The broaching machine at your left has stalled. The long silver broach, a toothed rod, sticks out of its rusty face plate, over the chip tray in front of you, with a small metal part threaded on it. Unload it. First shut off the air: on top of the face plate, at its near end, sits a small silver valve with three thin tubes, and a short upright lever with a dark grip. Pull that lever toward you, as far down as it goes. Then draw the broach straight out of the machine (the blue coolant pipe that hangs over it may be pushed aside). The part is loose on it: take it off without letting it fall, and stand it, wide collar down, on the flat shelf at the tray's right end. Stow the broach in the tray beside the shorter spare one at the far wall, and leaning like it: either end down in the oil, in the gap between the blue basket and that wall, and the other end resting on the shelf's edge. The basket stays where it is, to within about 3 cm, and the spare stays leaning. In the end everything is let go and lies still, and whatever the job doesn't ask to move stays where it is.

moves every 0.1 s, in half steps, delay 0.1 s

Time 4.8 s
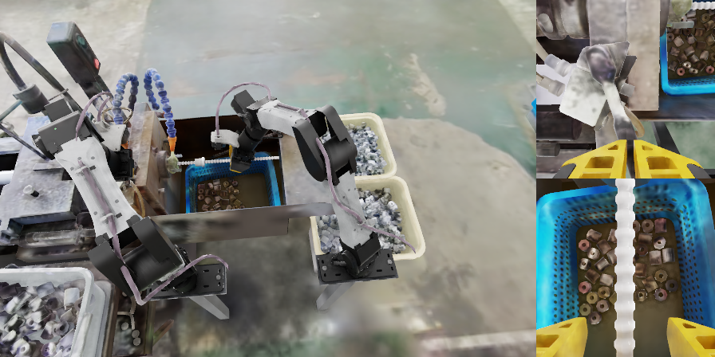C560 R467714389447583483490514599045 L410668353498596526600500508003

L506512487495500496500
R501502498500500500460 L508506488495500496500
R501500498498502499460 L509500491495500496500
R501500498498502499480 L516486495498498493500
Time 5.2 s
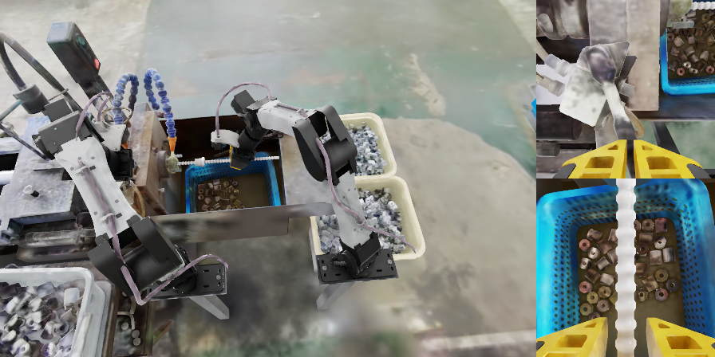C560 R467714389447583483490514599010 L410668353498596526600500508003

R503498499496502501491 L523474499499494491500
R511498499496502499491 L536464506503484486500
R518496502498502499491 L547460518508478482500
R535494503499502497491 L559464526515468473500
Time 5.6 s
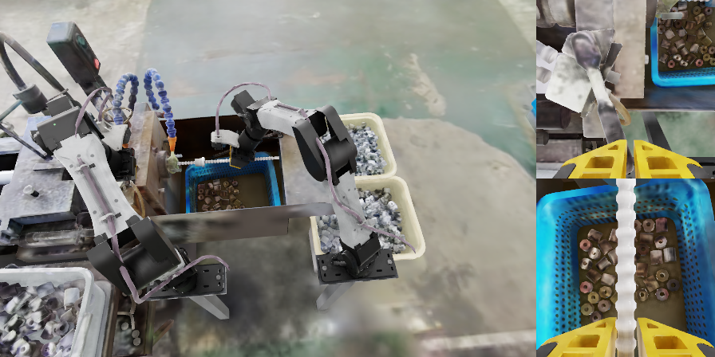C560 R468714388447583483491515598010 L415666351502597523599495513003

R547490503499500496491 L572472530520460466500
R564486504500500494491 L585484537522452459500
R575482508505500491491 L594492540524446453500
R582480508507500492491 L603512539520440446540
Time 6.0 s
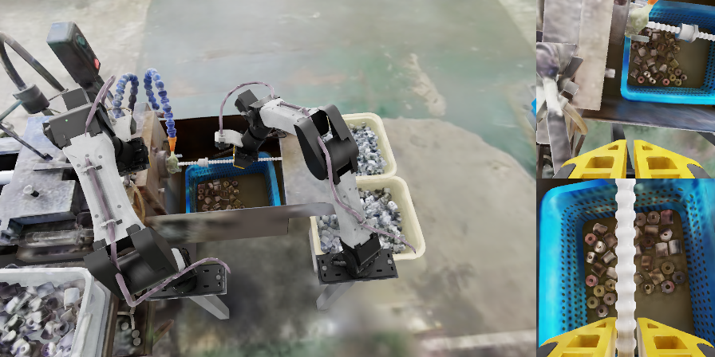C560 R472714388448583480491519598010 L426664358511593534593479529003

R587480510508500494491 L607528540518434441540
R583480511510498495491 L609542540517432436531
R577480511511498497491 L608552538514430433513
R567478508511498499491 L601562533511428430506
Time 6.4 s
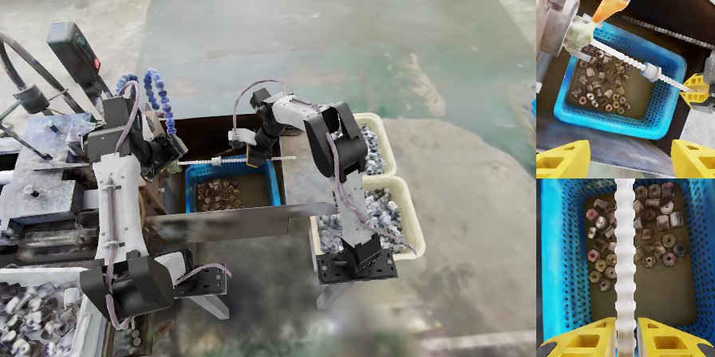C560 R483715389451584479492520598010 L442671368521582553574452546054

R561476506511498499491 L595568532506428430500
R549474506511500499491 L581574529503430434500
R539472504510500501491 L568578529502430437500
R528472503508500501491 L551580525501434446500
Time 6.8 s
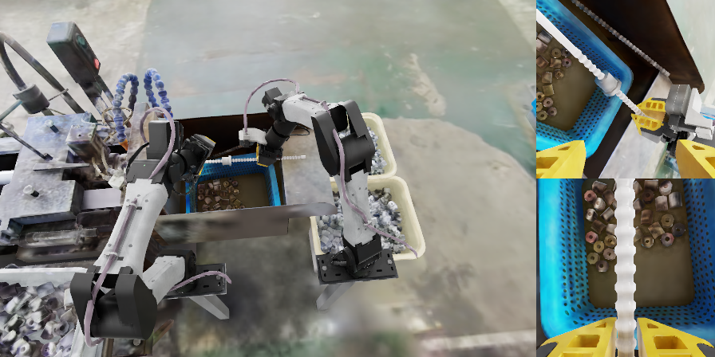C560 R489715390451585479492519598010 L457681375529569566544429555054

R523472501508500501491 L539578523500438449500
R516472501508500501491 L520578521497446459500
R516472501508500501491 L510580520497452465500
R516472501508500501491 L502572520496462473500
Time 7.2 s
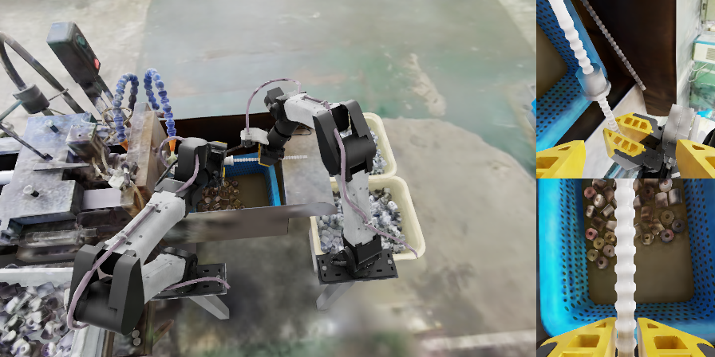C560 R490716390452585479492519598010 L466694381526558578507419558054

R516472501508500501491 L500564519496472482500
R512474502508500503491 L499550521495482490500
R503478503507500504491 L503540522496490494500
R496484501503500505491 L506528521497494497500
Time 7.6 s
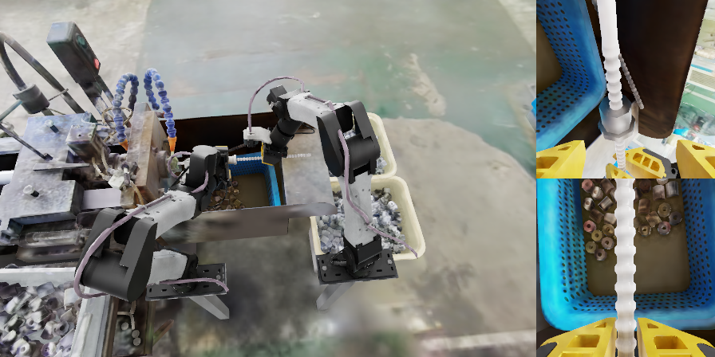C560 R493713390454587482492516598010 L466703386521557579495420559054

R492488497500500506491 L506522521
R492492497500500506491 L506510521
R492494497498500506491 L506502521
R492494497 L506490519
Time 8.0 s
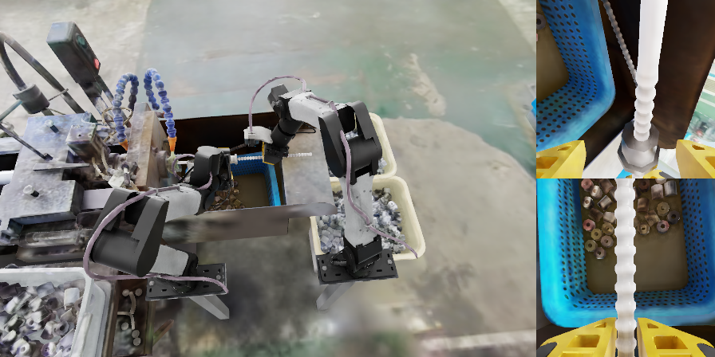C560 R493713390454587483492516598010 L466709387521560578495422562054

R492494499 L505484516507500498500
R492494499 L505480516507500498500
R492494499 L506482515507500498500
R492494499 L504484514
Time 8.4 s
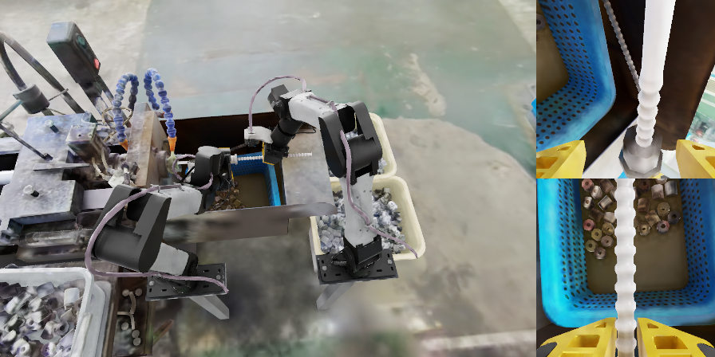C560 R493713390454587482492516598010 L467709388521559578494421561054

R494494500 L504484514
R494496500 L504486512
R497498501 L503488509
L503494505
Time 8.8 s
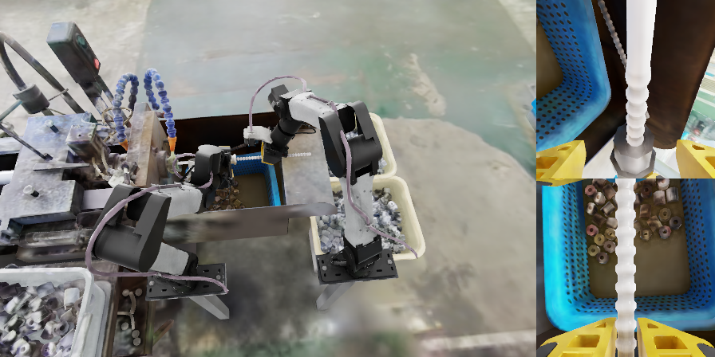C560 R492712389451585481492517598010 L467707389521557579494420560054

hold
hold
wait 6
L501502503
L502506507497500501500
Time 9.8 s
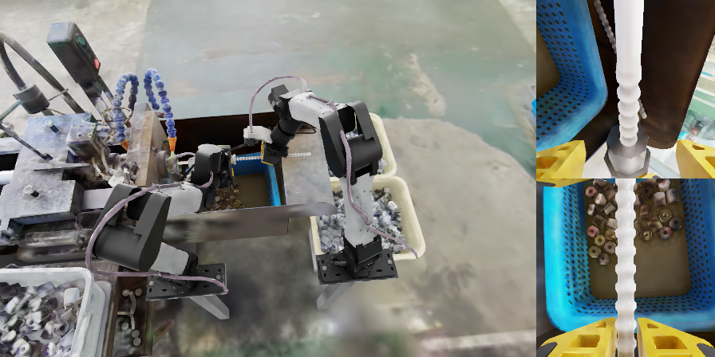C560 R492712389451585481492517598010 L467707389521557580494420559054

L503512509
L503514511496502501500
L502514507
L501508504
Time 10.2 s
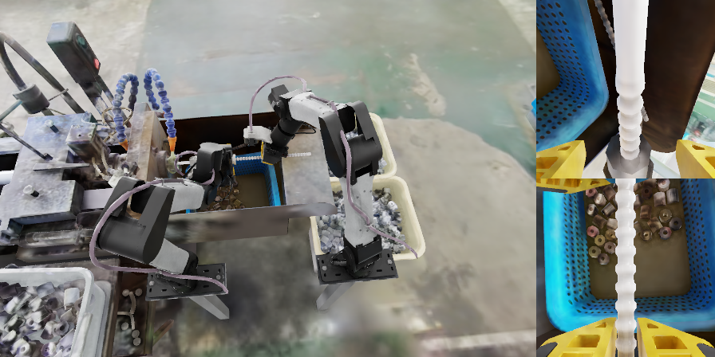C560 R492712389451585481492517598010 L467709391520559578494421561054

L501502503500502500495
L500502500500502500495
L500500500500502500495
L501502498498502499495
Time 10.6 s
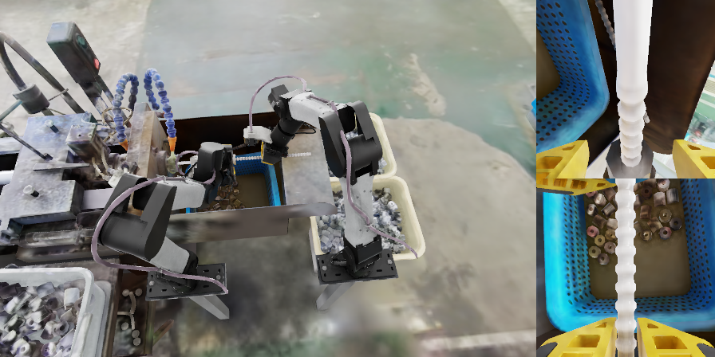C560 R492712389451585481492517598010 L468709392520558579494421560049

L501502498498502499495
L500502500498502499495
L499502497498502499495
L501502498499502502495
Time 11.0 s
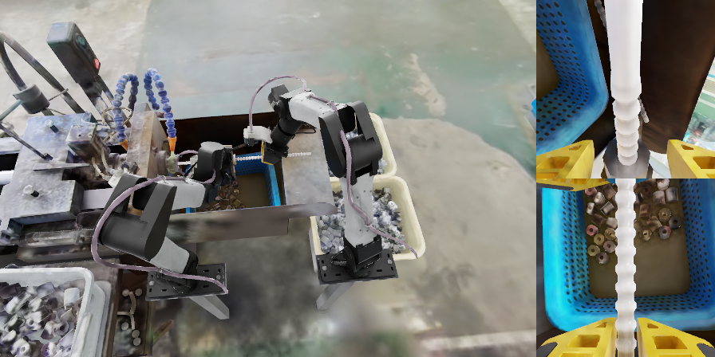C560 R493712390452586482492517598010 L468709392521558579494420560042

L501504496499502502495
L499502497498500499495
L499502497498500499495
L501502498500500500495
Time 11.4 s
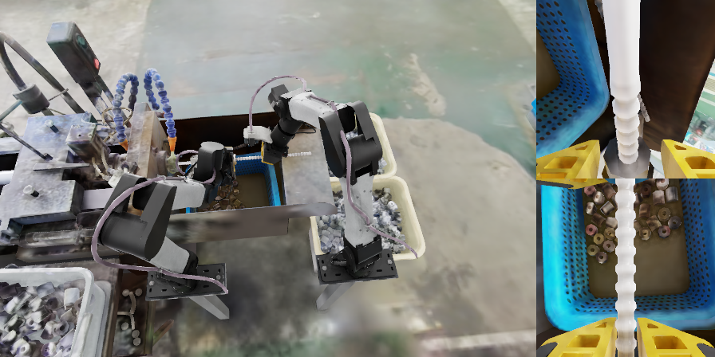C560 R493712390452586482492516598010 L468709391521559578495421561035

L500500500500500500495
L498500499500500500495
L500500500500500500495
L500500500500500500495
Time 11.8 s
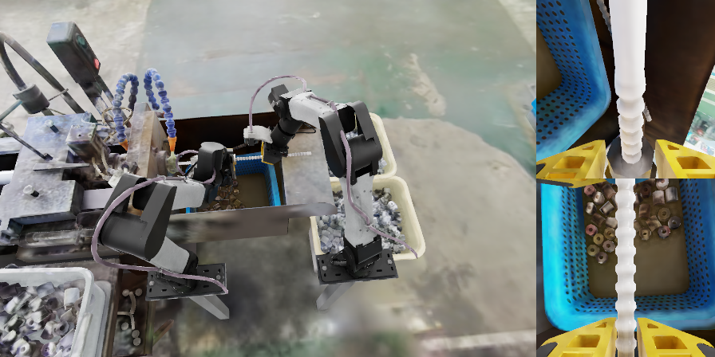C560 R493712390452586482492516598010 L468709391521559578495421561028

L500500500500500500495
L500500500500500500495
L500500500500500500495
L500500500500500500508
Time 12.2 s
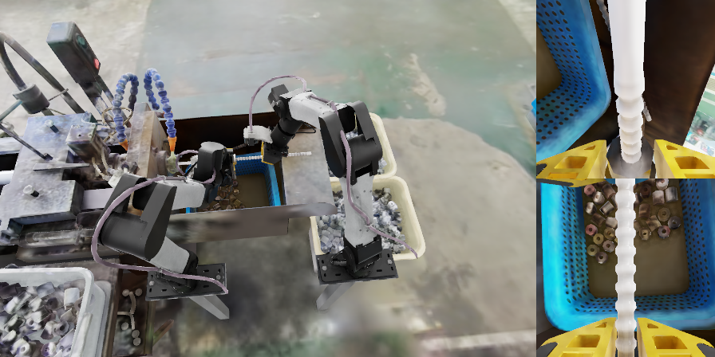C560 R493712390452586482492516598010 L468709391521559578495421561028

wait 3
R504500501
R508500501
R523500501
R535500503
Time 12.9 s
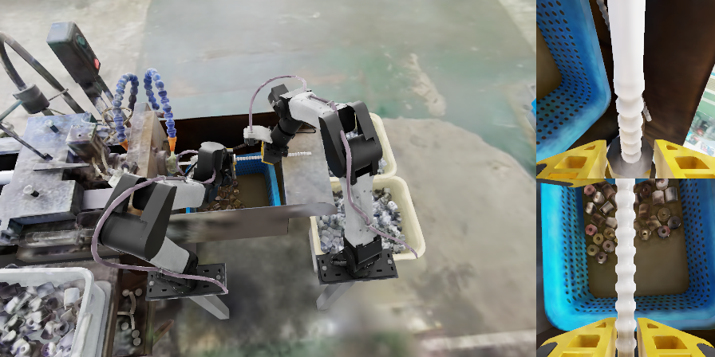C560 R493712390452586482492516598010 L468709391521559578495421561028

R552500503
R568502504
R582504502 L497504497
R590506501 L495506496
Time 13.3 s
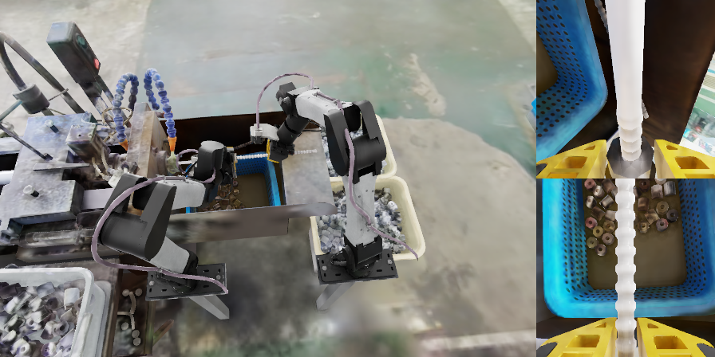C560 R498711391451585482491516598010 L469708392523558578495420560028

R599510499 L496508494
R604510499 L494508494
R609512496 L494508494
R609514496 L493508496
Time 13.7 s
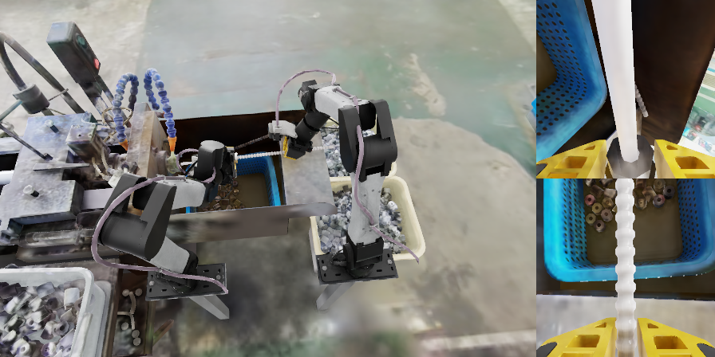C560 R514710393450585482491515598010 L469708392523558578495421561028

R609516494497500495491 L493506496
R609518494498500493491 L495506496
R608518494496500492491 L497504497
R609518496496500492491 L497502497
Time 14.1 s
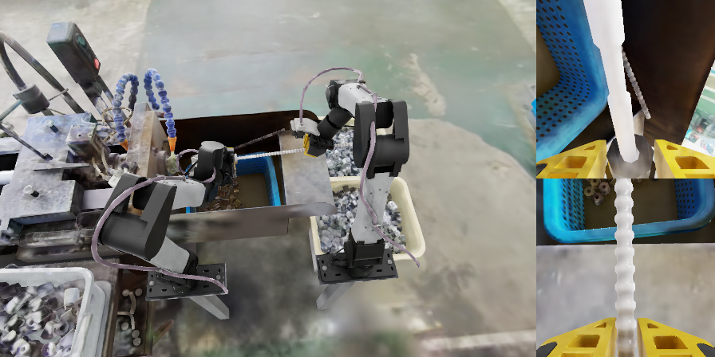C560 R529710394448584484491513599010 L469709392523559578495421561028

R608520498497500491491
R607524502495500490491 L494500500
R605532501494500487491 L489502501501494503500
R606540499490500486491 L487502502501494503500
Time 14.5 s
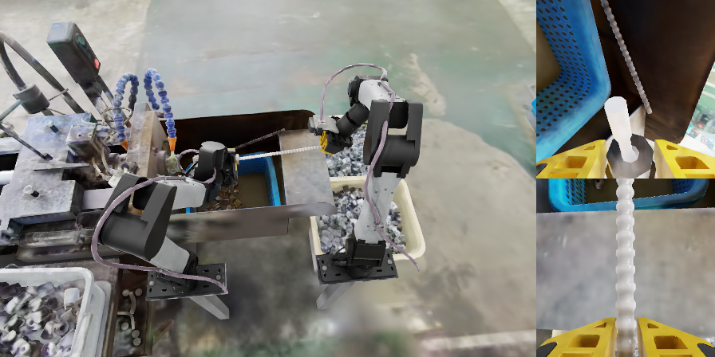C560 R539707395446583486490510599011 L470709391525558577496421561028

R599544495488502485491 L485502501501494504500
R595546494486502485491 L485504501499494504500
R581544491487502483491 L485502501501494504500
R571544490486504485491 L487500502501494504500
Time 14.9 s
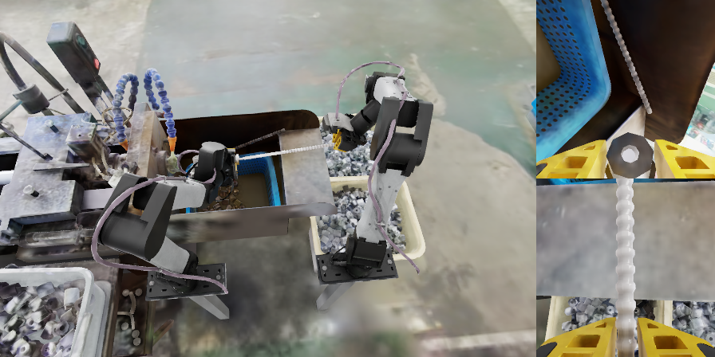C560 R551707398447584488490507599010 L468710391522559577496421561028

R544544494483504488491 L497490497504506506500
R523544501482502492491 L504482493508516507500
R492546512485500495491 L506470483516532520500
R472546520486500497491 L509460478523548531500
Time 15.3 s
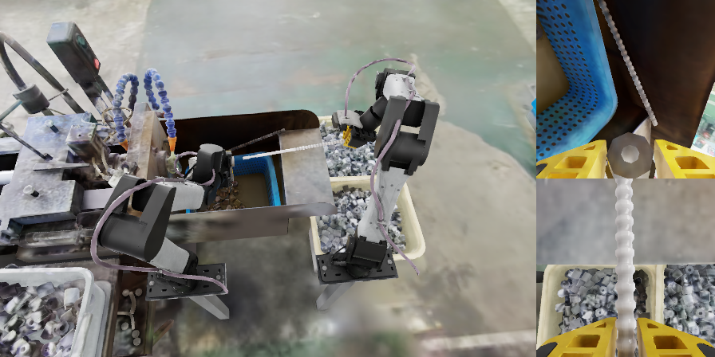C560 R556707402451587491492505600010 L465710389519559578502420560028

R445550532491500497491 L515450475532566544500
R423554542497500497491 L517448474537582554500
R401558543501500498491 L523448476541596566500
R389558543503502499491 L528448478547606575500
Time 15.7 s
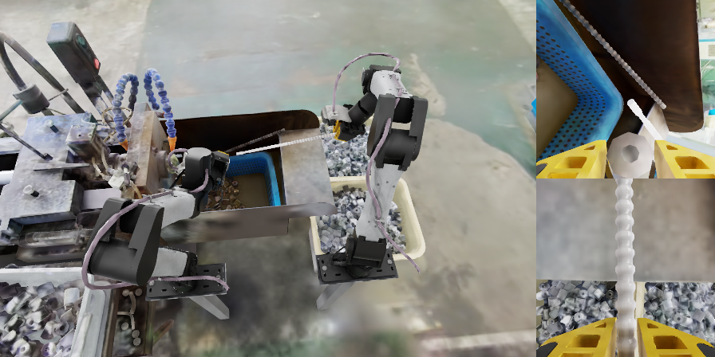C560 R546709411454589498488496599010 L462704386527555579539419543028

R380562538504504499491 L535450484551614580500
R374566530503506499491 L539450490555620582500
R378574512499508497491 L542442499558622580500
R383586497495510496491 L543426510565622577500
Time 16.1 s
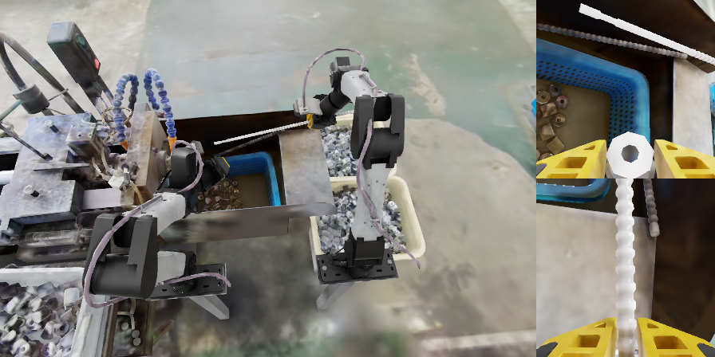C560 R524709424452587514485476596010 L462704381541560569581442502028

R399592481494510494491 L540426513565616570500
R412592473495512490491 L536434512561610564500
R434590465493512489491 L532446511554596554500
R448580466494512487491 L529448514551584544500
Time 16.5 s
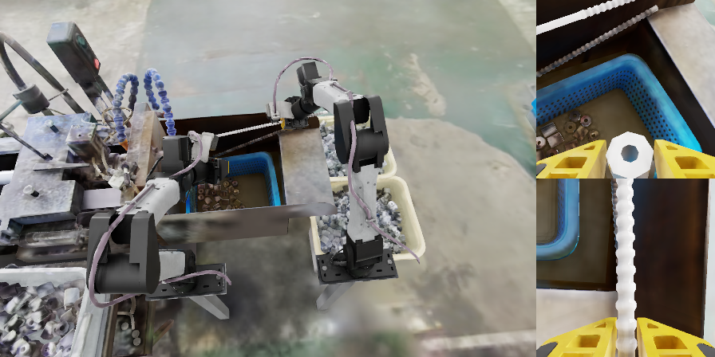C560 R505714426451584522484466593010 L463700381551565556584477450028

R474568470491512489491 L527452513541564528500
R492560474489512488491 L525458513530548516500
R508556477489512490491 L523462512522532503500
R513552481489510490491 L523464512516522497500
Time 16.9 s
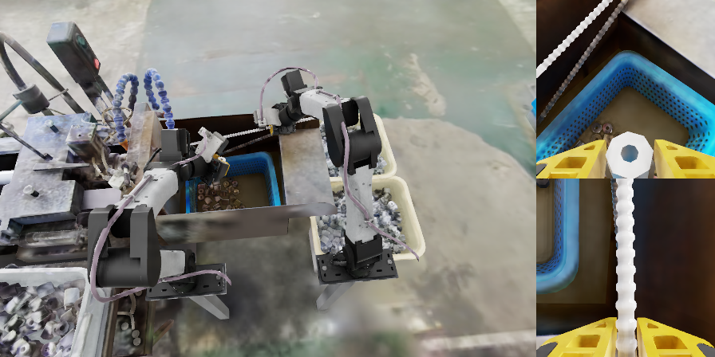C560 R499717424452584525485465592010 L464699381553567552572497430028

R513550479489508490491 L523464512513516492500
R511550478489508490491 L522464511509512491500
R511548478489508490491 L522464511508512488500
R511548478489508490491 L520470511508510490500
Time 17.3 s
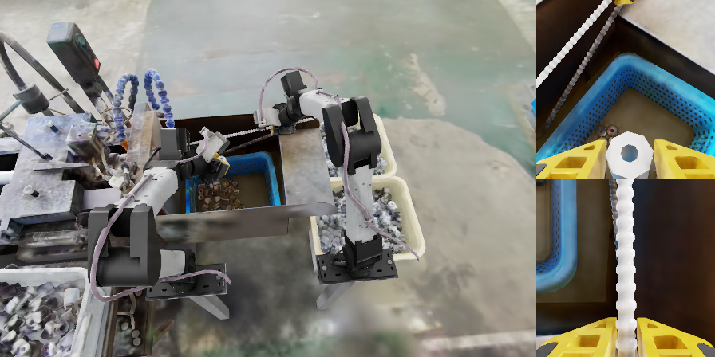C560 R500718424453585525486466593010 L464697382555565552569500428028

R508542482490506492491 L516482503503508491500
R506532487493504496491 L511492499502504494500
R504524493 L506494502
R502520494 L503496503
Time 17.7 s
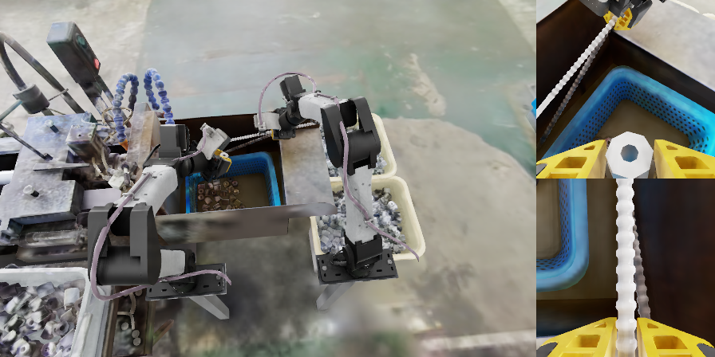C560 R501721422456587523488469594010 L466695382559562551567499425028

R501514498
R501506498
hold
hold
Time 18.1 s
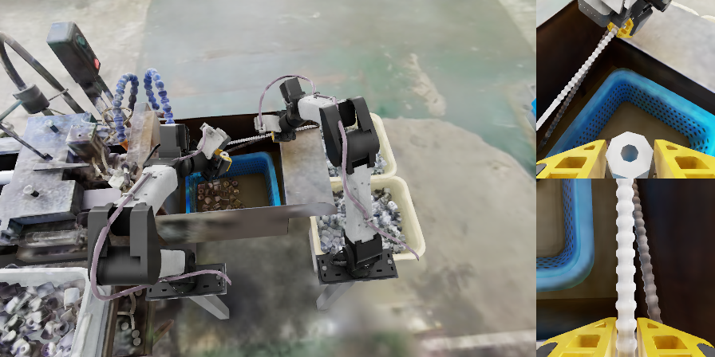C560 R501723422457588522488470595010 L466694382559562552566499425028

hold
R496502501503498499491
R493508502503498497491
R487518502505496491491
R483530501506496487491
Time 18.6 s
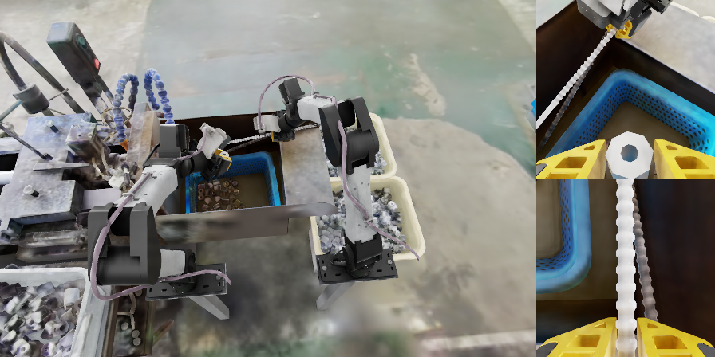C560 R500723422457587523488469594010 L466694382559562552567499425028

R480542502508494484491
R482544503511494480491
R484546503511494480491
R485544506511496478491
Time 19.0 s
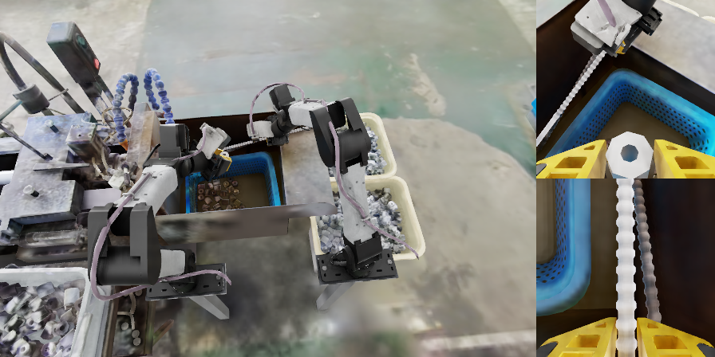C560 R495730422463589526482465592010 L466694382559562552567499426028

R490542505511496480491
R493540508510496482491
R499530508509498486491
R504524508506500489491
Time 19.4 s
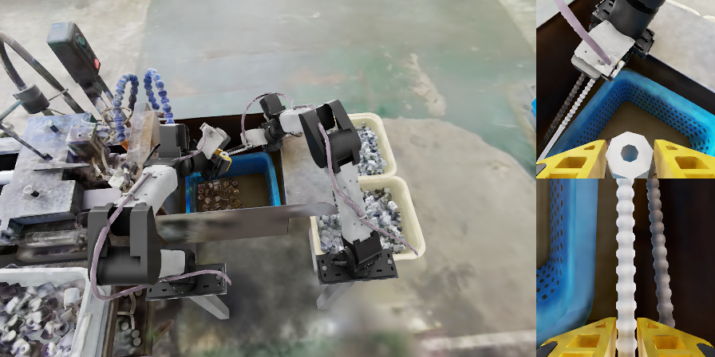C560 R492736422468590529477463590010 L466694382559562552567499426028

R506516508504500493491
R506514506
R504512506
R505510504
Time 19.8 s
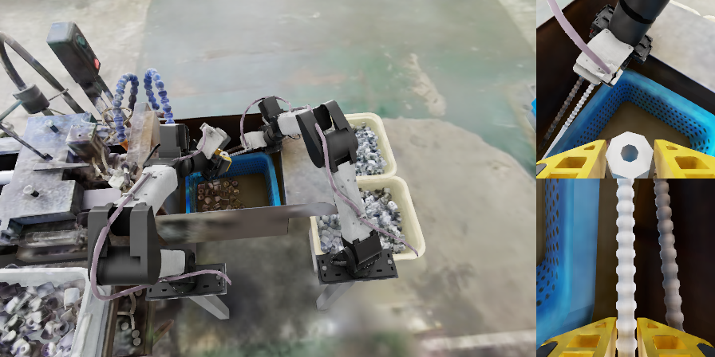C560 R492739423469590530477462590010 L466694383559562552567499426028

R505508504
R506506502
R508504503
R508502501
R509490499501498496514
R512478496501498496511 L500500500501502498500
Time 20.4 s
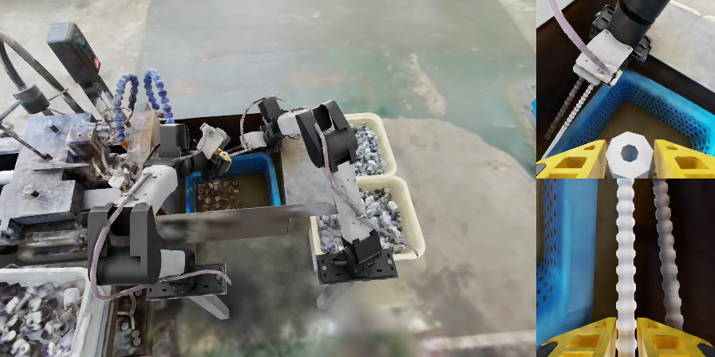C560 R492739423469590530477462590011 L466694383559562552567499426028

R522456491501500496508 L508500501501506496500
R530434487 L518500502504508493500
R549404487503504499500 L540500507506512489500
R563386489504506499500 L556504508504514487500
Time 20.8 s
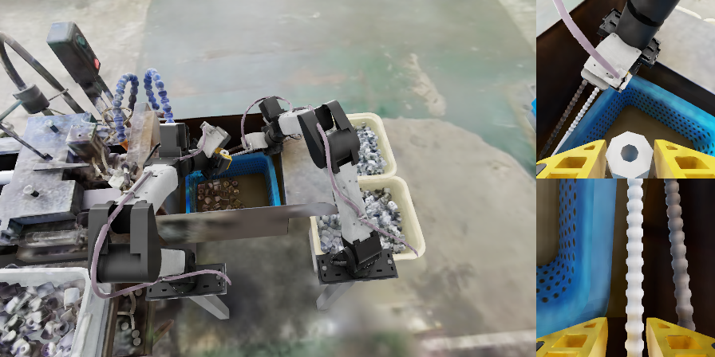C560 R494734419470591528477465591021 L467693386560558555566502425028

R588384489502510501500 L580522506499518485500
R605388489500512500500 L592532508497518484500
R615402484498514499500 L603548507495516484500
R620410481498514499500 L607558508493516483500
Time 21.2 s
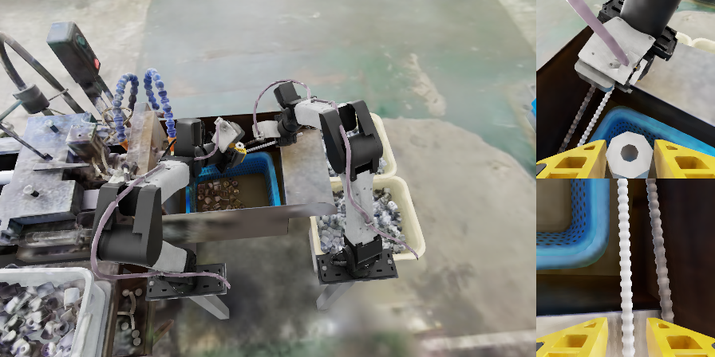C560 R508718417471591528485466593021 L482694391570549552558505419028

R625418478498516499500 L609572509491514484500
R630420478498516499500 L606580512490512486500
R630420476496516499530 L606578518491510489500
R628420475496514499530 L604572524496508488500
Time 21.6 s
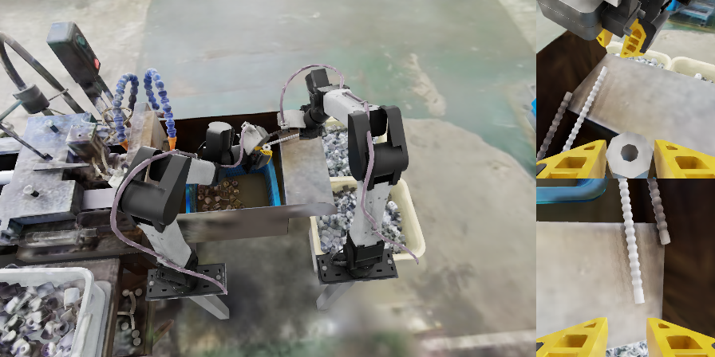C560 R528706413473593527496471596036 L502704395579541545549501413028

R620420481498514499514 L597568524497506491500
R614412492504512499500 L590572521496506492500
R604410499508510501500 L576568519496504494500
R596412498509508499500 L566564518497502497500
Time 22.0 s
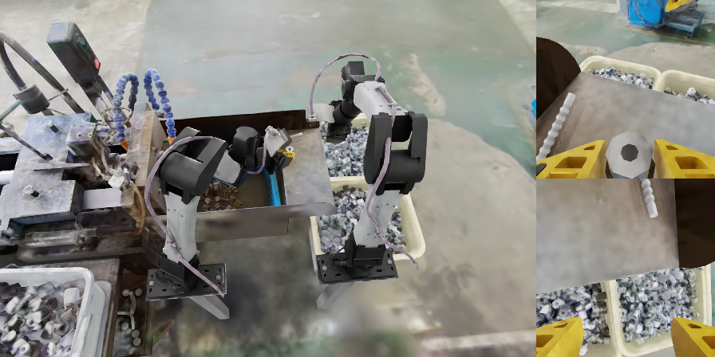C560 R547698409475594523507478597050 L518714400584535541544501410028

R577424496507506498500 L545556511
R565434496507504498500 L532550506
R542448499508500496500 L515538501
R529458501509498497500 L507532498
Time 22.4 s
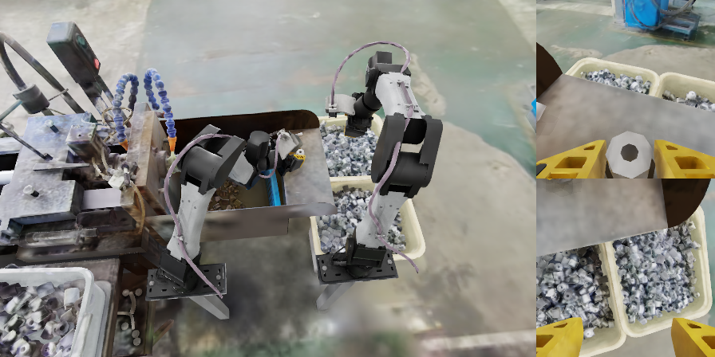C560 R557691409475594524512478597050 L525722402585534540543500410028

R517466499508498496500 L502522494
R516468497506498496500 L502516494
R516470497506498496500 L502514494
R517470499508498496500 L502512494
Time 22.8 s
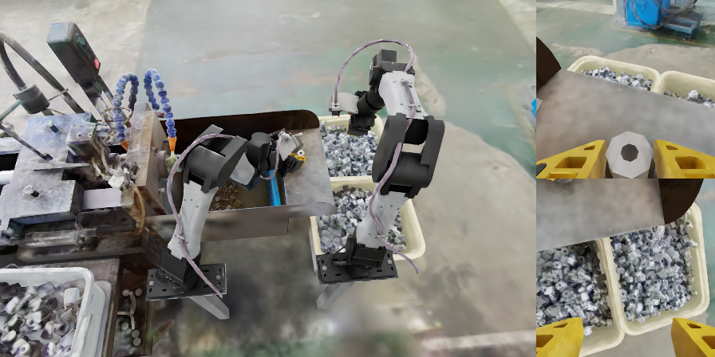C560 R557691409474594524511478597050 L525723402585534541543500410028

R517470499508500496500 L502512494
R515470499506500496500 L503514492
R513472500506500496500 L500512494
R508480503506500496500 L500510494
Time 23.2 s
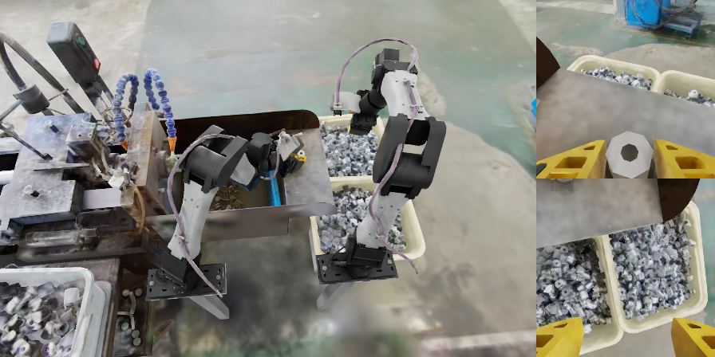C560 R558688409475593526511476596050 L525723402584535541544499410028

R506492500 L499506497
R505500497 L497504497
R505502497 L499504496
R504502499 L499504496
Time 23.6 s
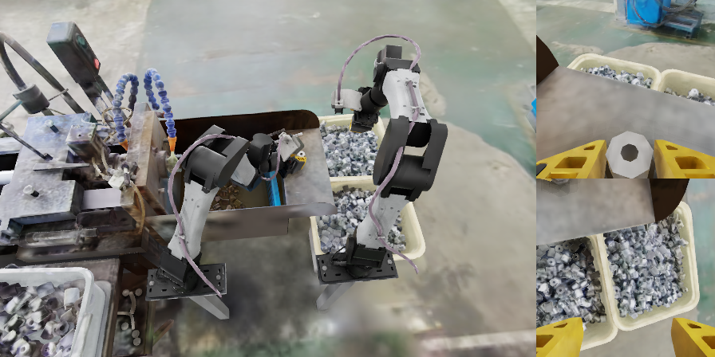C560 R559687409475593527511474596050 L525724402584535541544499410028

R504502499 L499504497
L497504497
L497504497
L497504497
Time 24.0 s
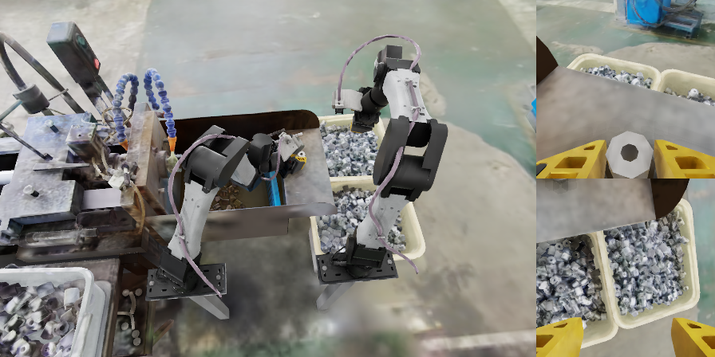C560 R559687409476593527511474596050 L525724402584535541544499410028

L497504497
L497504497
hold
hold
hold
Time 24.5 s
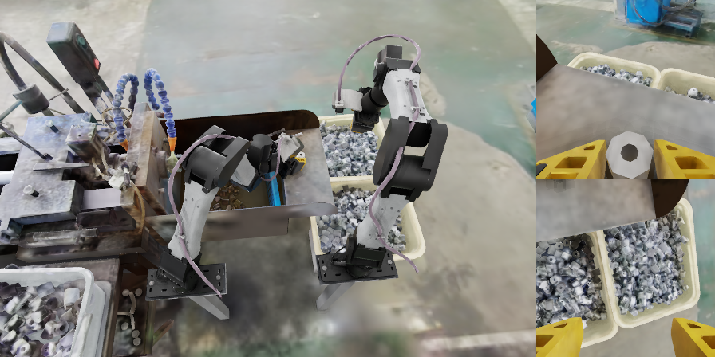C560 R559687409476593527511474596050 L525724401584536541544499410028

hold
L500502500
L500506500
L500512500
L500516500
L501518503
L501516503
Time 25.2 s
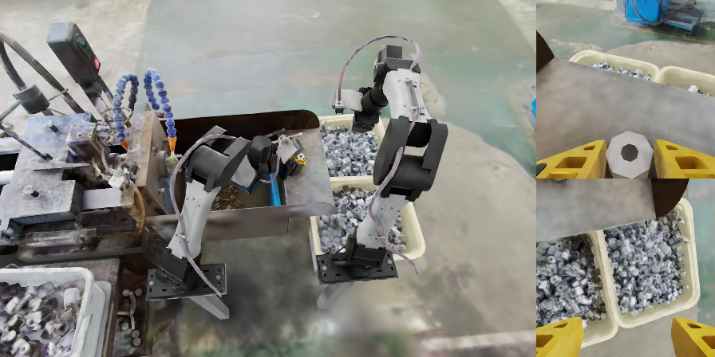C560 R559687409476593527511474596050 L525727401584536541544499410028

L503510505
L501512503
L501512503
L501512503
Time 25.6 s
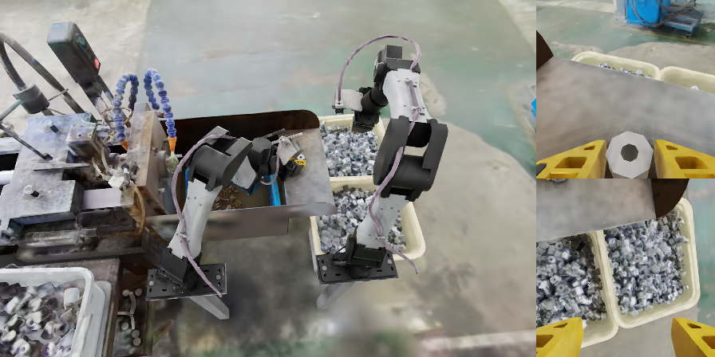C560 R559687409476593527511474596050 L525727401584534541544500410028

L501512503
L501512503
L499510502497500501522
L499506502497500501522
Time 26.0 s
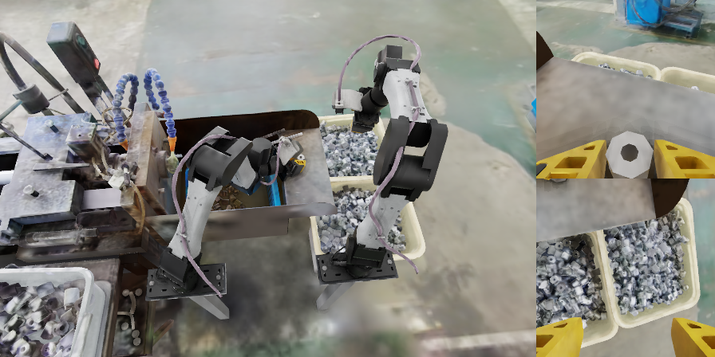C560 R559687409476593527511474596050 L525728401584535541544499410038

L492484499498500499511
L486462497
L476440490
L470416484
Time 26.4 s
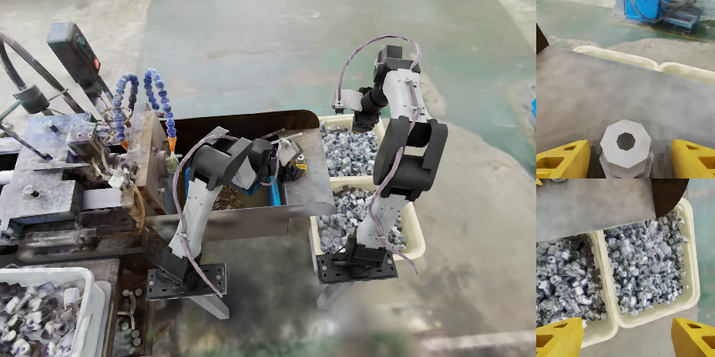C560 R559687409476593527511474596050 L524729399584538539544496410049

L464394488508502496500
L463380492513502494500
L465384491513504494500
L466396487510504495500
